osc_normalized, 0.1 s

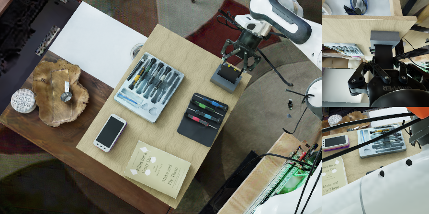R 449 -320 331, -13 78 -61, -98 -18 -1, 67. Camera 331 192 1643, 16 -17 -97, -74 -68 0

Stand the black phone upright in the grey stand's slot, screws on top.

[0.000, -0.002, 0.002, 0.000, 0.000, 0.000, -1.00]
